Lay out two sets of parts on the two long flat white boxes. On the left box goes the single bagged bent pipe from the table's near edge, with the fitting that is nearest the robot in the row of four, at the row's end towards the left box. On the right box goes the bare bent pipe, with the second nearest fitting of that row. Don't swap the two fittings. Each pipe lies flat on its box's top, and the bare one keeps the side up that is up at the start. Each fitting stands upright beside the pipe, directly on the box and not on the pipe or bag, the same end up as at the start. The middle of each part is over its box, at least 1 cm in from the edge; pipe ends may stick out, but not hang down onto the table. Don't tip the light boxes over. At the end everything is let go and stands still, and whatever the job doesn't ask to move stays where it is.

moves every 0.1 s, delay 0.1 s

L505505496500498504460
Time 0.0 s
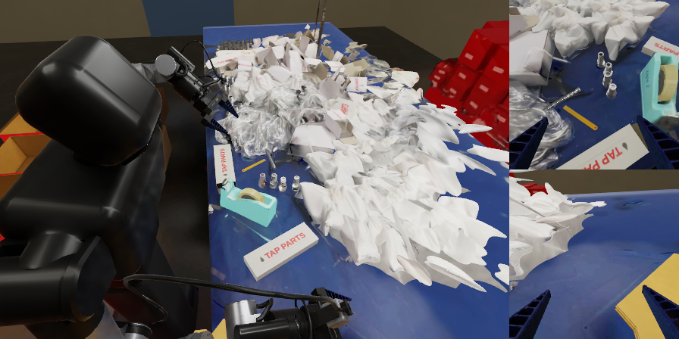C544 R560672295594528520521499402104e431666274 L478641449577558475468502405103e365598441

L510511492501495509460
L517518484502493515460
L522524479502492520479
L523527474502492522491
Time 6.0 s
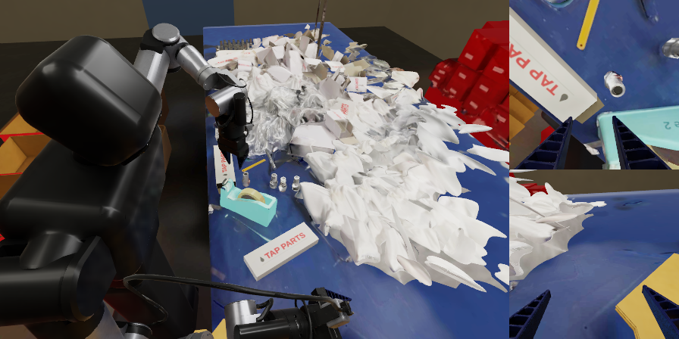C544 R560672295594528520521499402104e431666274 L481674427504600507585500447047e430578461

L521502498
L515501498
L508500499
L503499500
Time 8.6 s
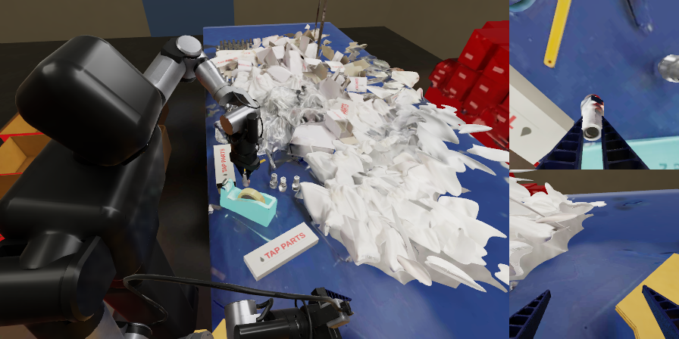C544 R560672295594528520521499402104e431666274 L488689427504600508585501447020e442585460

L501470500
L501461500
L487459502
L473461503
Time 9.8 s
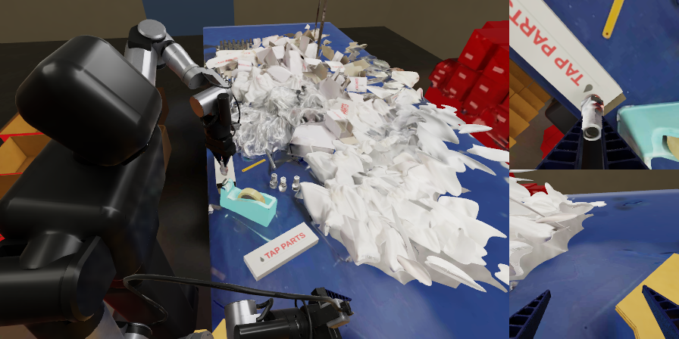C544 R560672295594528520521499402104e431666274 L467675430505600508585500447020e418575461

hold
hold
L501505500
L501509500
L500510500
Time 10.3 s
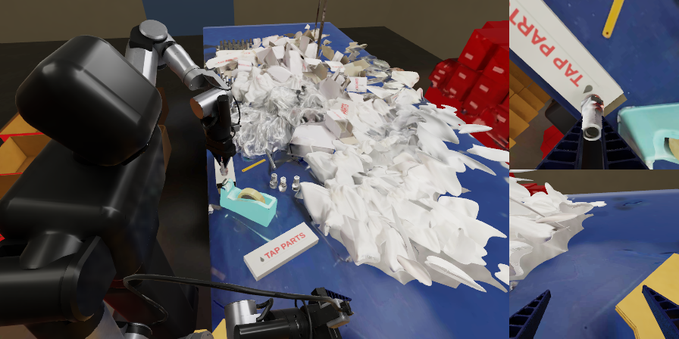C544 R560672295594528520521499402104e431666274 L468676429505600508585500447020e419576462

L500509501
L500508500
L500507500
L500505500
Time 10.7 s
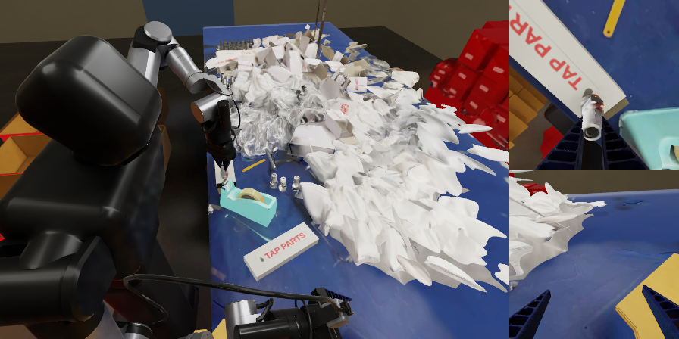C544 R560672295594528520521499402104e431666274 L468680429504600508585500447020e421577462

L500504501
L501502501
hold
hold
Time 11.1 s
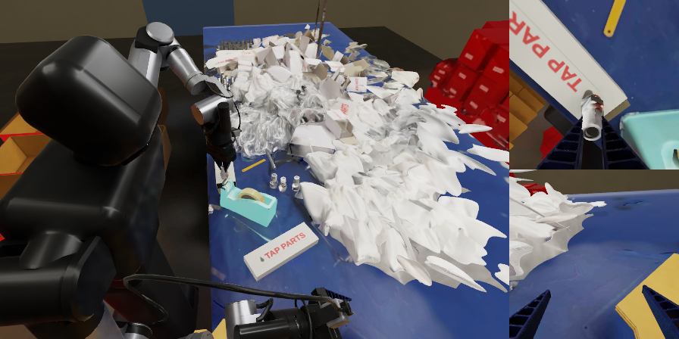C544 R560672295594528520521499402104e431666274 L468681429504600508585500447020e422577462

hold
L500500500500500500529
L500500500500500500529
L500500500500500500519
hold
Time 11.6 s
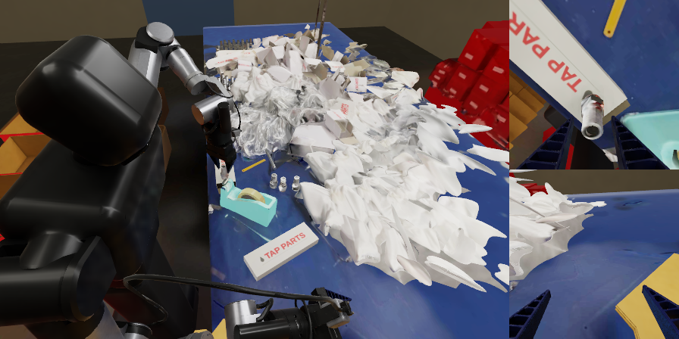C544 R560672295594528520521499402104e431666274 L468681429504600508585500447046e422577462

hold
hold
L500490500
L500480500
L501466505500498499500
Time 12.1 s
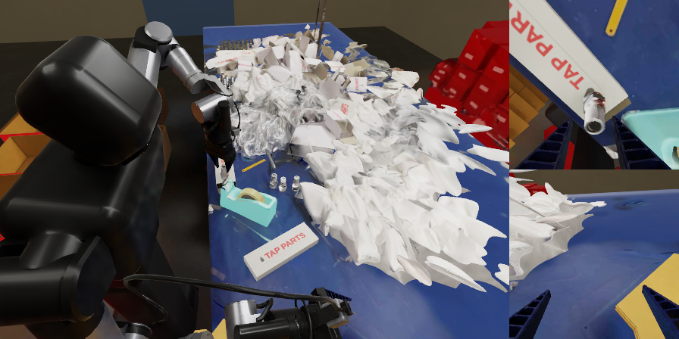C544 R560672295594528520521499402104e431666274 L467679430503600508585501448047e420576462

L500457510501495499500
L498467533502491498489
L494480552502489498489
L489491561502486499494
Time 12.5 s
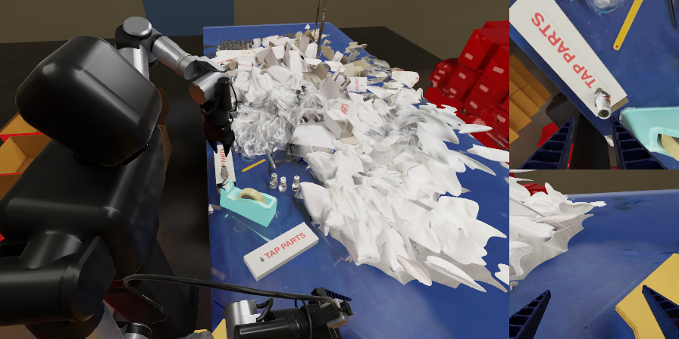C544 R560672295594528520521499402104e431666274 L466665439504600509589501455040e409573460

L488498561502487500500
L487500562502487500500
L487500562501486500500
L486500563501486500500
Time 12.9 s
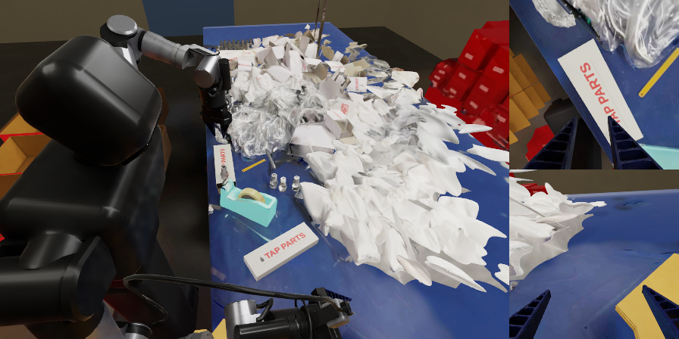C544 R560672295594528520521499402104e431666274 L461664464502599512596501472037e399571457

L487500564502486499500
L487503562502486499500
L487507561502487500500
L488516553502488500500
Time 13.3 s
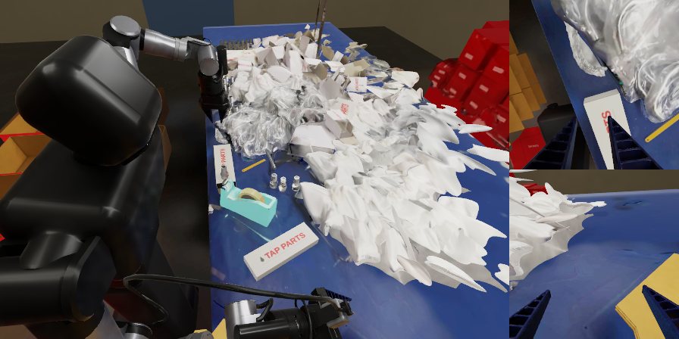C544 R560672295594528520521499402104e431666274 L456665490501599515599501490037e400572458

L489523546502489500500
L491525532501491500500
L493524524501493500500
L495518514501496501500
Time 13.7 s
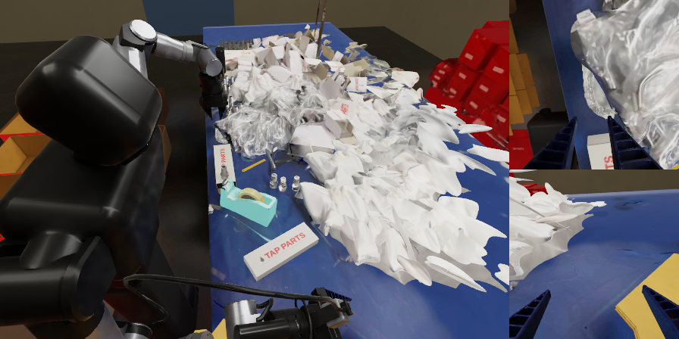C544 R560672295594528520521499402104e431666274 L453674507499599517600500504037e407575460

L496511508
L499505503
L499502501
hold
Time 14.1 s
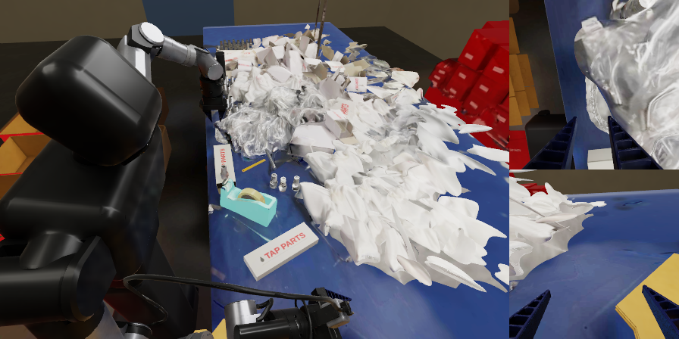C544 R560672295594528520521499402104e431666274 L452678510498598517600501507037e411576462

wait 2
L500508501
L500516503
L498523504500501500500
L497527505
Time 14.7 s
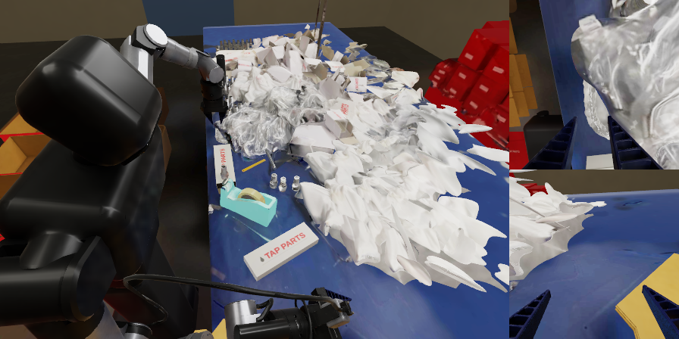C544 R560672295594528520521499402104e431666274 L452683510499599517600500506037e414578462

L496525504
L497521503500501501500
L498517501
L498515501
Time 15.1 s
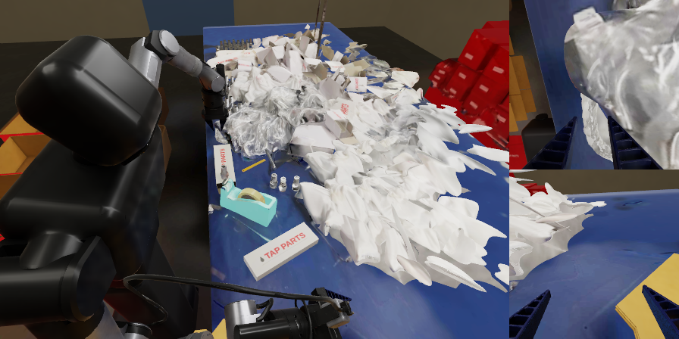C544 R560672295594528520521499402104e431666274 L452693511499599517600500505037e420581463

L498511501
L498507501
L499503501500500500463
L500501501500500500463
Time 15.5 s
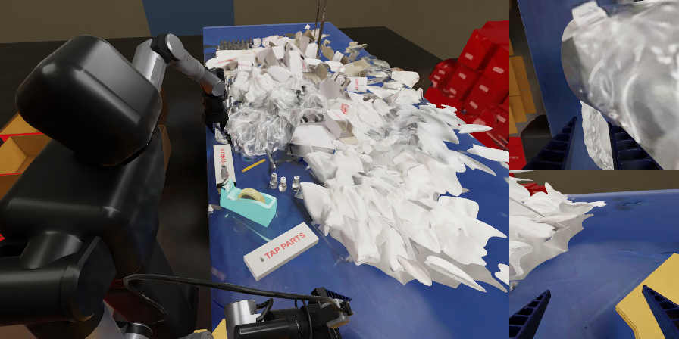C544 R560672295594528520521499402104e431666274 L451697511499599517600500505029e423582463

L500500501501500500479
L500500500500500500493
L500500499500500500493
L499500500500500500493
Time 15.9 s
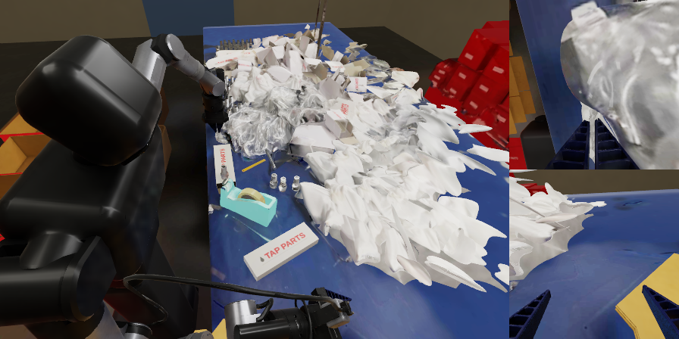C544 R560672295594528520521499402104e431666274 L451697512499599517600500505008e423582463

hold
hold
hold
hold
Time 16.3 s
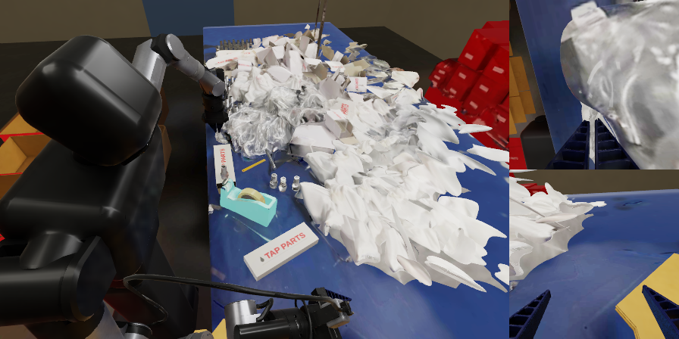C544 R560672295594528520521499402104e431666274 L451697512499599517600500504008e422582463

L491498494
L482496489
L482480485
L486464485
L500453480
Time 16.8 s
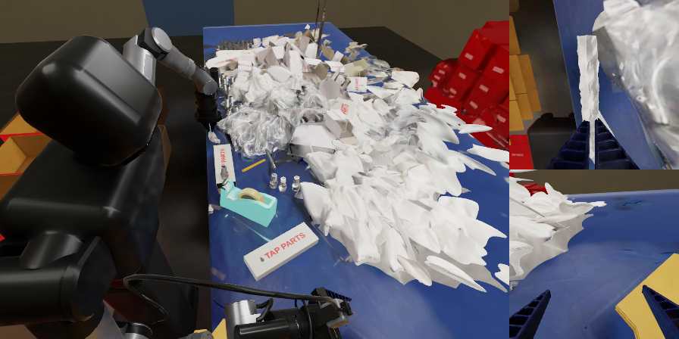C544 R560672295594528520521499402104e431666274 L443691508498598517600502505008e412577462

L513448474500502499493
L524467458500505499493
L527488444500506499493
L527498435499507500493
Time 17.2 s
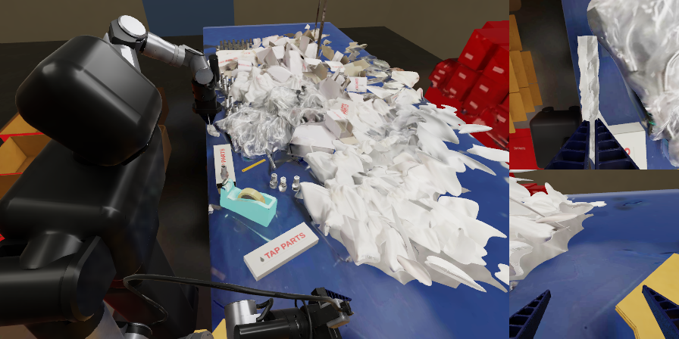C544 R560672295594528520521499402104e431666274 L448675494499598518600501503008e400571457

L526498437500507500493
L524501441500507500493
L523503444499506499493
L517511459499505499493
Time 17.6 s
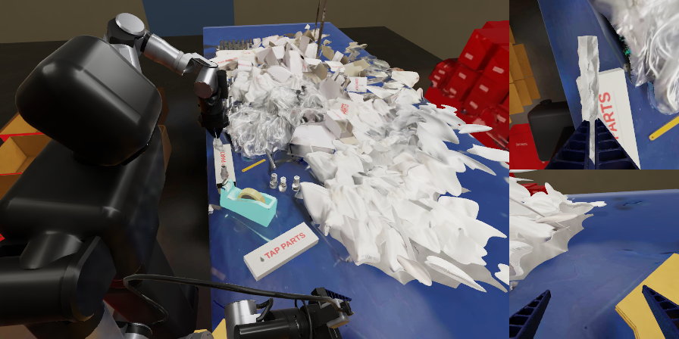C544 R560672295594528520521499402104e431666274 L458676469500598518600501496008e403570458

L513518472500504500493
L506518486
L502514494
L500507500
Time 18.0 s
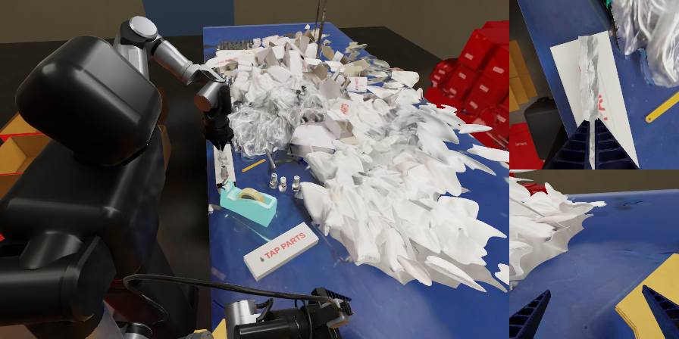C544 R560672295594528520521499402104e431666274 L462682459501599517600501491008e410572460

hold
hold
hold
L501504500
L501509500
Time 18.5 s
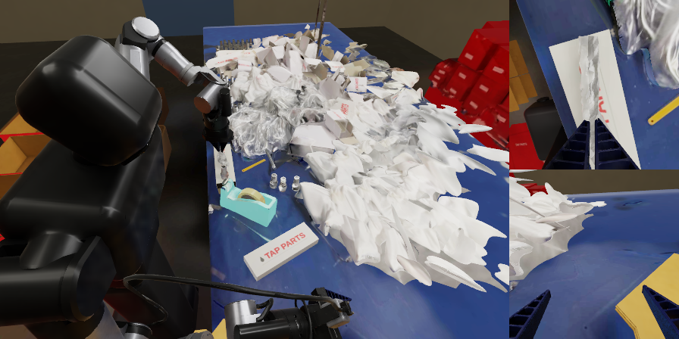C544 R560672295594528520521499402104e431666274 L462683459501598517600501492007e411573460

L500510500
L500509500
L500508500
L500507500
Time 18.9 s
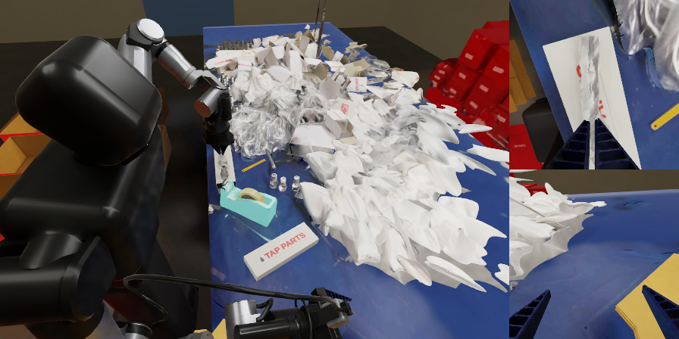C544 R560672295594528520521499402104e431666274 L462687459501598517600501491007e413574461

L500505500
L500504500
L500502500
hold
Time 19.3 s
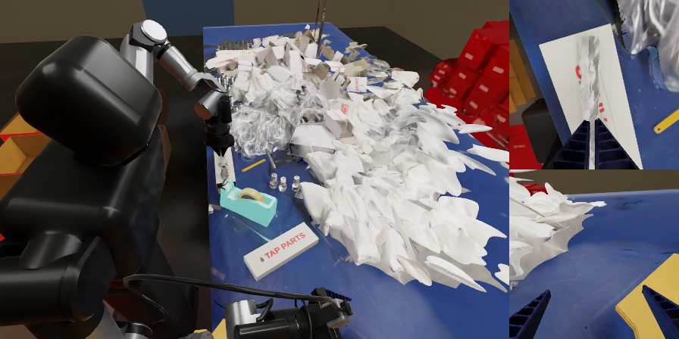C544 R560672295594528520521499402104e431666274 L462689459501598517600501491007e414575461

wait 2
L500500500500500500530
L500500500500500500530
L500500500500500500520
hold
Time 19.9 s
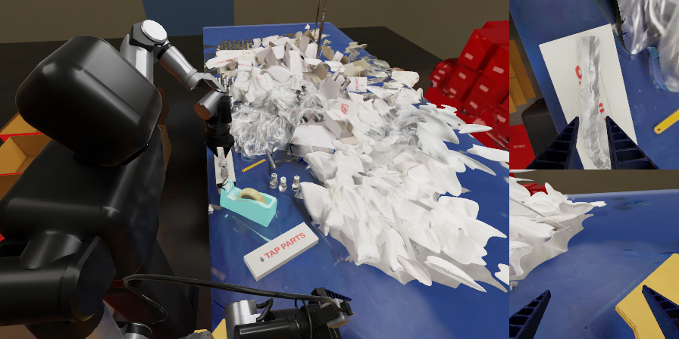C544 R560672295594528520521499402104e431666274 L462689459501598517600501492034e414575461

hold
hold
L500491500
L500482500
L505469500499499498500
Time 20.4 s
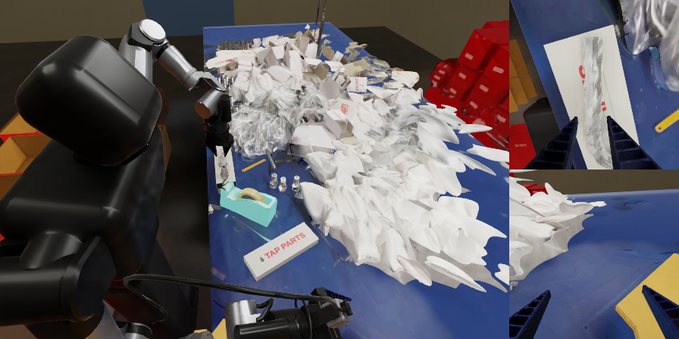C544 R560672295594528520521499402104e431666274 L461687459500598517600501492035e413574461

L508460500498498498500
L529465505496495498500
L548473509494492497500
L558485512494491496500
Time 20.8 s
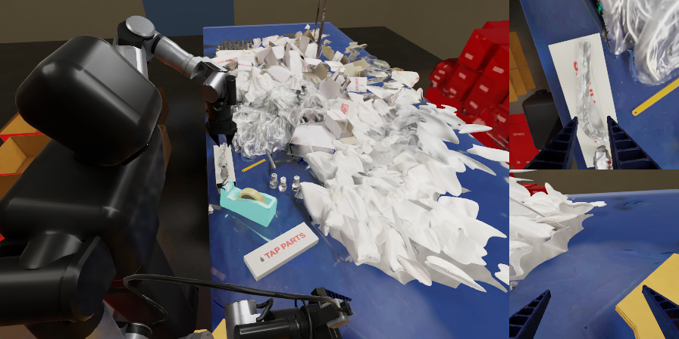C544 R560672295594528520521499402104e431666274 L468674459500599512600500497035e411573460

L560494513494491497500
L560498512493492497500
L560498513494491497500
L553501512495491498500
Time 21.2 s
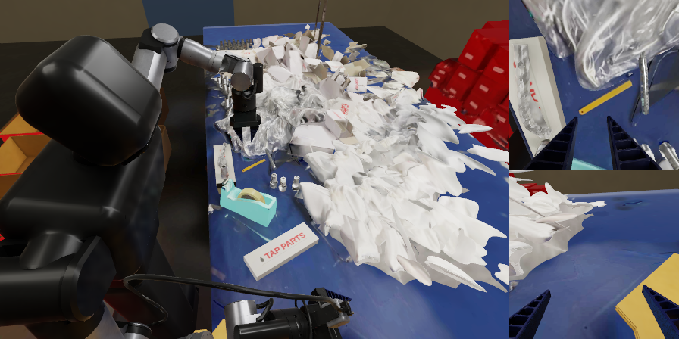C544 R560672295594528520521499402104e431666274 L492672464503600502599497510035e428579462

L548504510495493497500
L537507509496494498500
L528509508497495499500
L518509505498497499500
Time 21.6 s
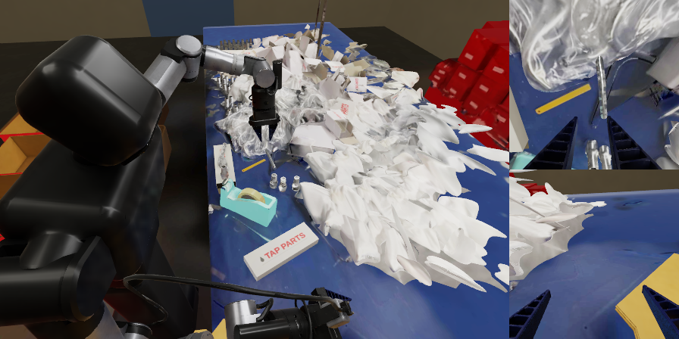C544 R560672295594528520521499402104e431666274 L510674467505600496598496519035e444586459

L510507504
L505503502
L502501500
hold
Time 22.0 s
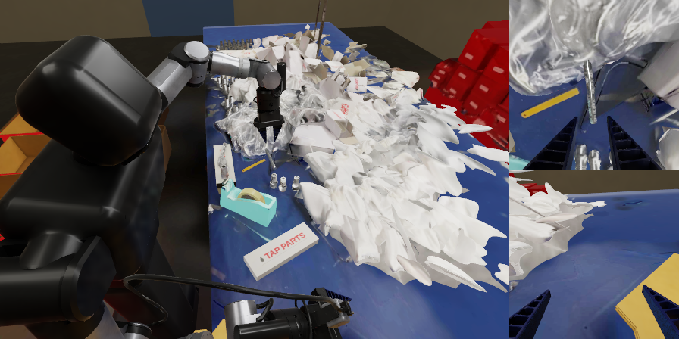C544 R560672295594528520521499402104e431666274 L514677468506600495598495521035e449589457

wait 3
L501508498499499500500
L500517497
L499525497500498500500
L499529497
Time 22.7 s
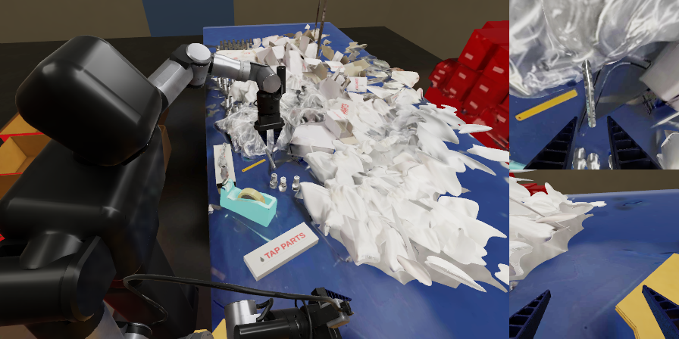C544 R560672295594528520521499402104e431666274 L515681468507600494597495523035e450591457

L498528497500498501500
L498525499
L499520501
L499517501
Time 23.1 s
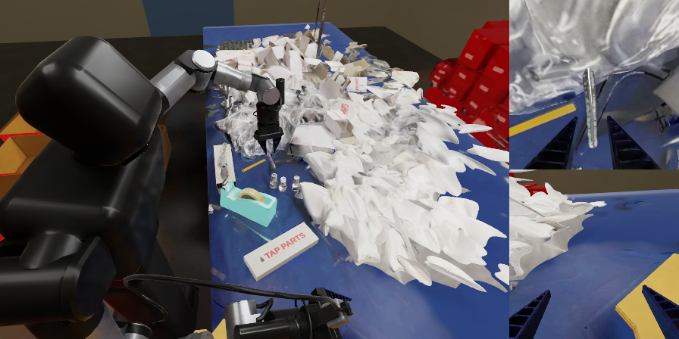C544 R560672295594528520521499402104e431666274 L515692467507600494597495525035e452595457

L499511501
L499508500
L500504500500500500464
L500502500500500500465
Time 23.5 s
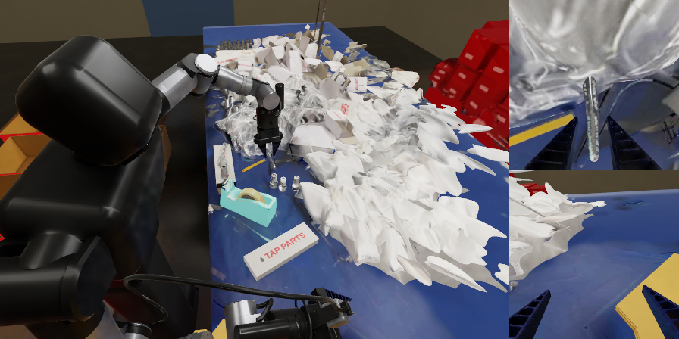C544 R560672295594528520521499402104e431666274 L514696467506600494597495525028e453598456

L500501501500500500480
L500500501500500500489
L499500500500500500489
L499500500500500500489
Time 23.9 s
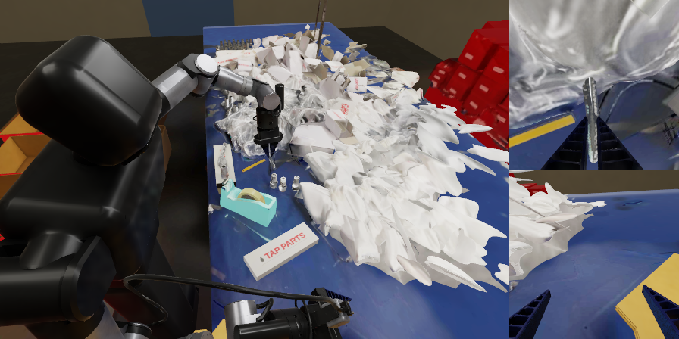C544 R560672295594528520521499402104e431666274 L515697467507600494597495525012e453598456

hold
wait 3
L504498491
L508496481
L512479475
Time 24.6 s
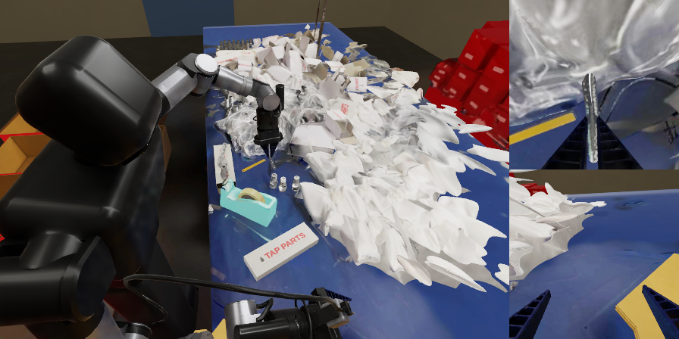C544 R560672295594528520521499402104e431666274 L515696465506600494597495526012e453597456

L511462477
L508445487500503499490
L504436494500505499490
L504438483500509498490
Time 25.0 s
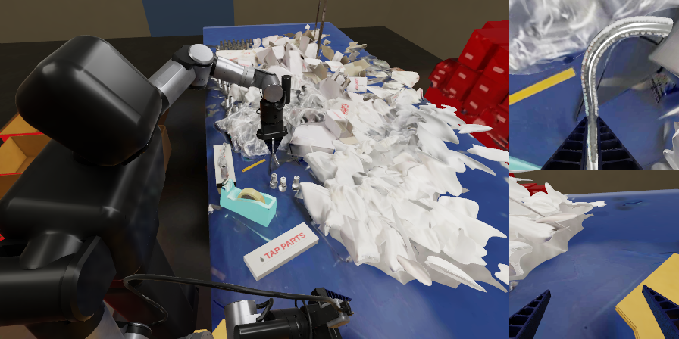C544 R560672295594528520521499402104e431666274 L517680457505600494597496523012e451589456

L502444467500512498490
L500464449500514498490
L499481439500514498490
L496494432499515499490
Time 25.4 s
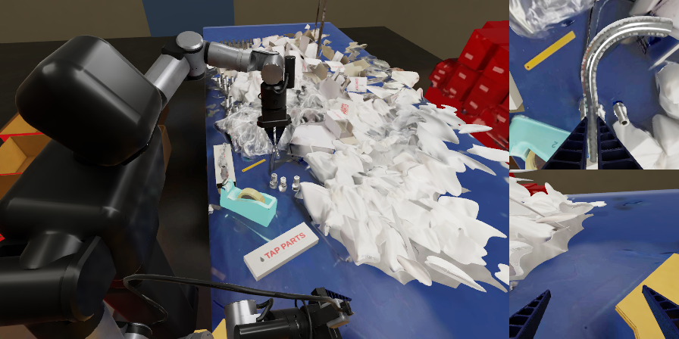C544 R560672295594528520521499402104e431666274 L517661442506600493600494507012e449582456

L496497432499515498490
L496499433500514498490
L496498433500514498490
L496498432500514499490
